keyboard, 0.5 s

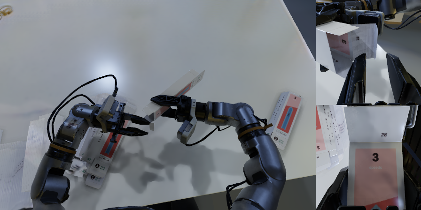R -7 517 231, -98 3 17, -1 -99 13, 49. L -33 520 169, 98 -1 -20, -20 -13 -97, 23. Camera 653, 0 91 41, 100 0 0

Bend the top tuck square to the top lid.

R> a1 r1 x12 L> a8 f1 w3
